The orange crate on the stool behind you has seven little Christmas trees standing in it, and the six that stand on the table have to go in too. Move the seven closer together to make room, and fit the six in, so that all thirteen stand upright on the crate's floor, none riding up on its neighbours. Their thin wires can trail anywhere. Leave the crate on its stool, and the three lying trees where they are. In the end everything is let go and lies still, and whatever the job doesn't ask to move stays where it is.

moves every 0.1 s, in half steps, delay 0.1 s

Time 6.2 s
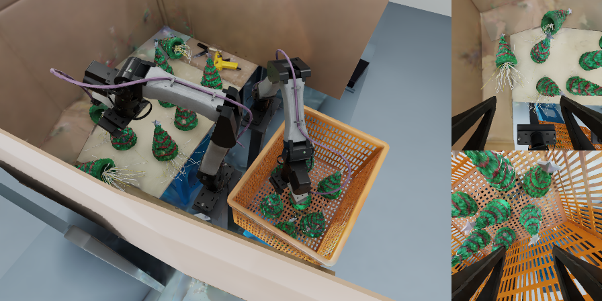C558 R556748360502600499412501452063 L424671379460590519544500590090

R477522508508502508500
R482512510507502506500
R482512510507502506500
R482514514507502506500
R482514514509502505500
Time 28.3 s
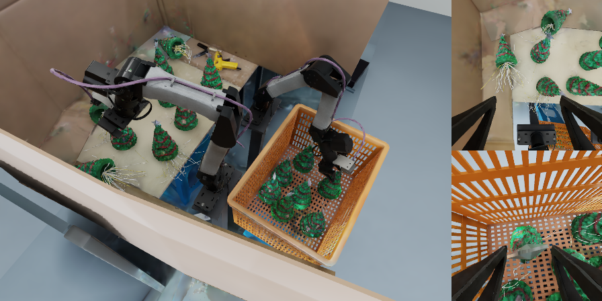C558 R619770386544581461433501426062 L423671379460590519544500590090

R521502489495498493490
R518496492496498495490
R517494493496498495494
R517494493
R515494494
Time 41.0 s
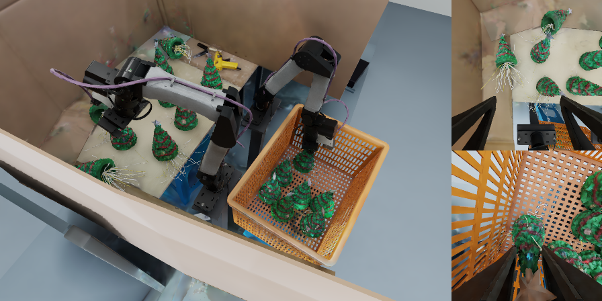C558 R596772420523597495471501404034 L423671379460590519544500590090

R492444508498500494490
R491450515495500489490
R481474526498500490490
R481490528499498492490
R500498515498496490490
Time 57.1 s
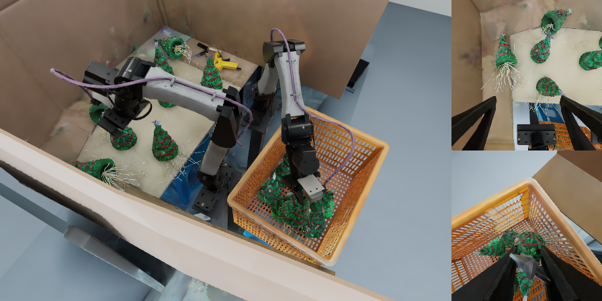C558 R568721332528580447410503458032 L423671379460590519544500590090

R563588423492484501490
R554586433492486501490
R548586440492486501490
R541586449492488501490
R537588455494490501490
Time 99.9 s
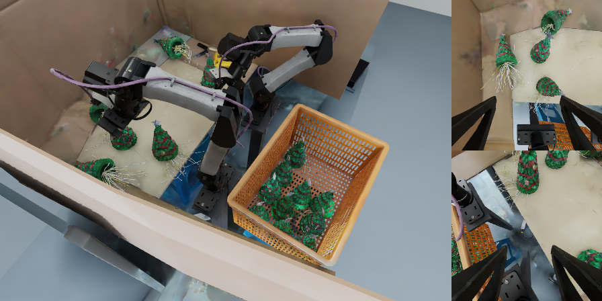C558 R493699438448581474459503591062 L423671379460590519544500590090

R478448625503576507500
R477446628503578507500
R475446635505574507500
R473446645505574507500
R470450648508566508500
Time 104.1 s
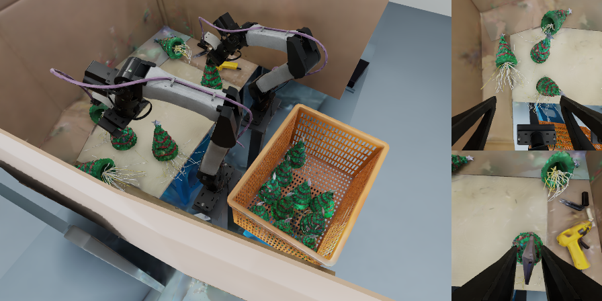C558 R481708492443578528546501589030 L423671379460590519544500590090

R503506497498498496471
R503506497498498496471
R503506497498498496471
R508496492496498495490
R513486490494500492490
R514454487492500491490
R516426487492500491490
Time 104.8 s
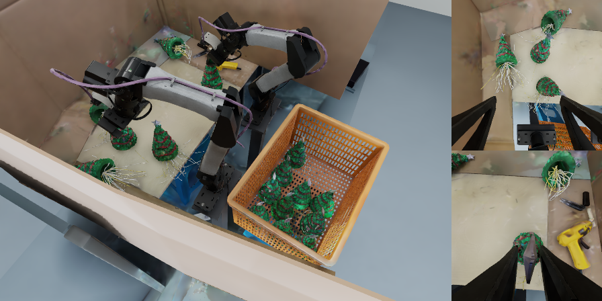C558 R481708491445579526545502589030 L423671379460590519544500590090

R507400495497500497490
R495382504505500507490
R489398509508500509490
R488418512509500511490
R491448508508502509490
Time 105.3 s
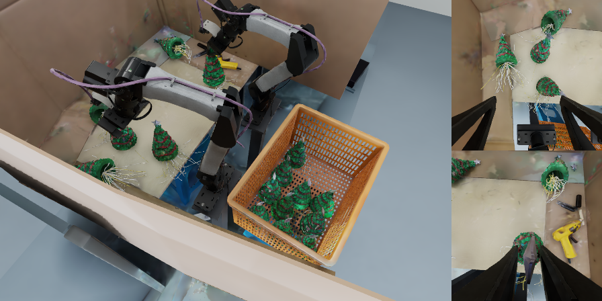C558 R482693491447581524545502590030 L423671379460590519544500590090

R491462508506502508490
R491464508507502510490
R490462511508502509490
R488460512509502511490
R488460512509502511490
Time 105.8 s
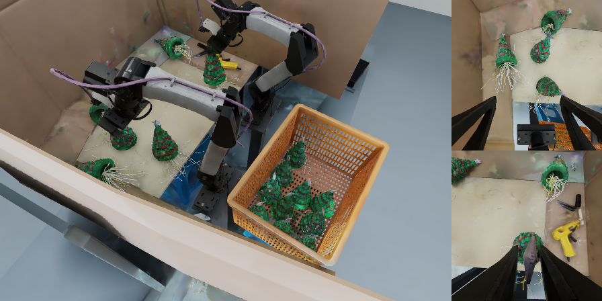C558 R482693490448582523544502590030 L423671379460590519544500590090

R488462512509502511490
R491474508506502508490
R494484507505500507490
R496490506504502505490
R497492503
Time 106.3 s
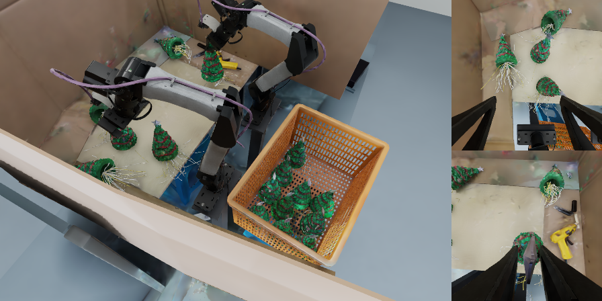C558 R481689491445580526544501590030 L423671379460590519544500590090

R497494503
hold
hold
hold
hold
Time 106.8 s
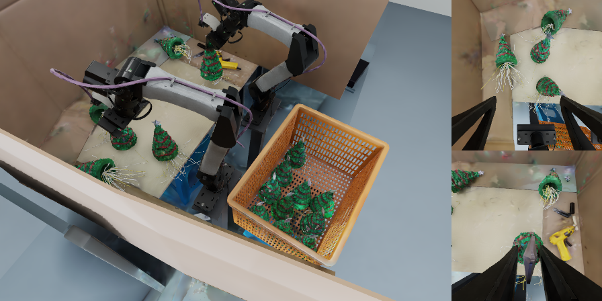C558 R481688492444578527545501589030 L423671379460590519544500590090

hold
R508504477497494499490
R516506456497490497490
R525508426496484495490
R534518402492478491490
R547532377490468487490
R559542364489462481490
R566544351491450480490
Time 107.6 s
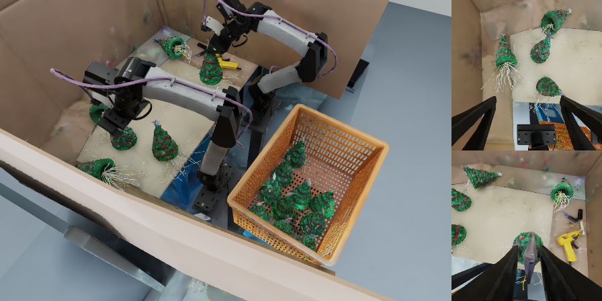C558 R484683474436575518528500596030 L423671379460590519544500590090

R570538350492440482490
R568536366495436485490
R565536378497432484490
R562534392502432484490
R559532400503432486490
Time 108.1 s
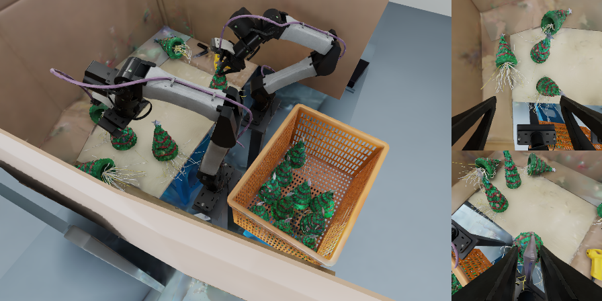C558 R495683443435574483476501597030 L423671379460590519544500590090

R561528410503432488490
R563524418505434491490
R569522422506432493490
R574520424508430492490
R579518431508432494490
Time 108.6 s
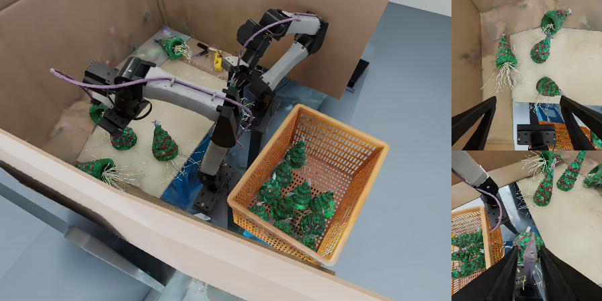C558 R506683424452575454432501574030 L423671379460590519544500590090

R582516432507432495490
R588514431507434497490
R589510429506434498490
R603504421502434499490
R609498416498436501490
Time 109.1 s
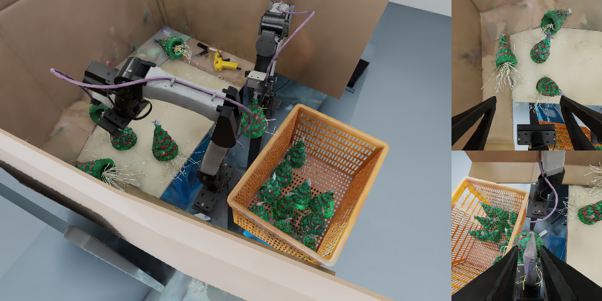C558 R529684408488577437402502522030 L423671379460590519544500590090

R626498413496438502490
R635496413494442501490
R642502419491450500490
R647506426488454497490
R647522436488458497490
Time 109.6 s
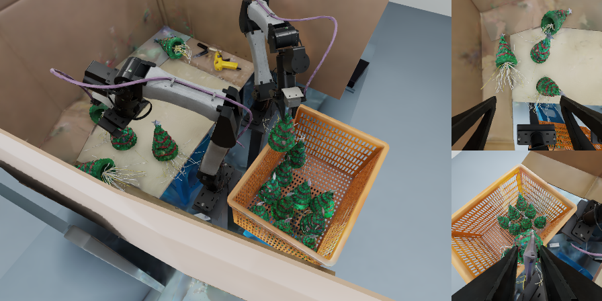C558 R556687395515578440402502479030 L423671379460590519544500590090

R646538445487460495490
R643562458490462498490
R641580469493464499490
R641590478496464500490
R639590484493462499490
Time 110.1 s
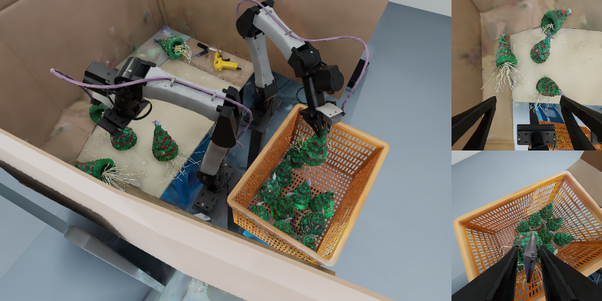C558 R589700387534578447415502448030 L423671379460590519544500590090

R633596484492460497490
R628602484492458497490
R616610485492458497490
R604610488494458496490
R590612492494460496490
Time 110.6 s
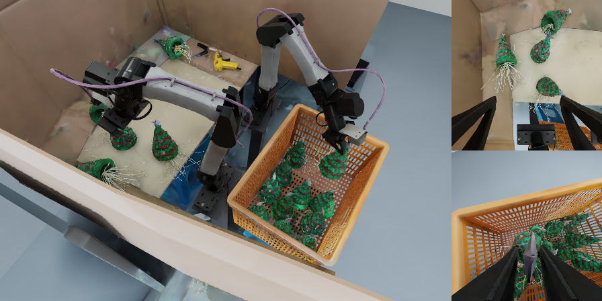C558 R612722384544578456428501430030 L423671379460590519544500590090

R582614493494462496490
R573614497494464496490
R565608498494466496490
R552594499496474495490
R544582496495480493490
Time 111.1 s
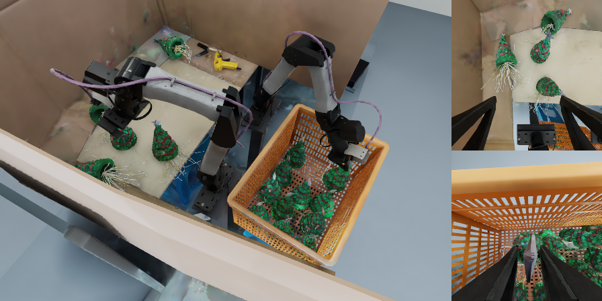C558 R622748382549580466441501419030 L423671379460590519544500590090

R532572499495486493490
R523572503496488495490
R513566510498490496490
R510560513499490498490
R506550515500492500490
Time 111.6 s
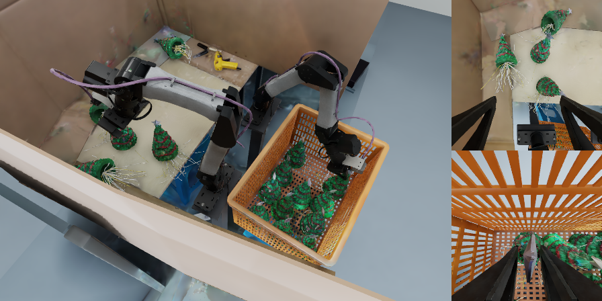C558 R625762381551579466444501417030 L423671379460590519544500590090

R506546513500492500490
R509534511500492500490
R508526509500492500490
R505518511500492500490
R502516514502492499490
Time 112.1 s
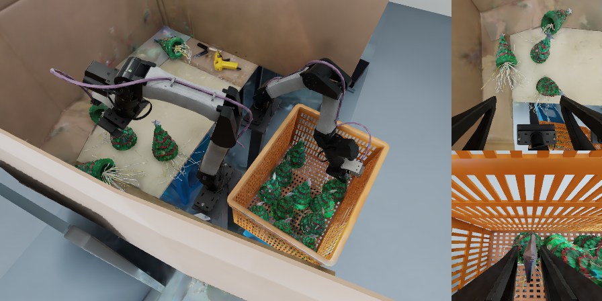C558 R626766380552578466444501417030 L423671379460590519544500590090

R499518518503494501490
R497520519503494503490
R495520519504494505490
R495520519504494505490
R495518518503494503490
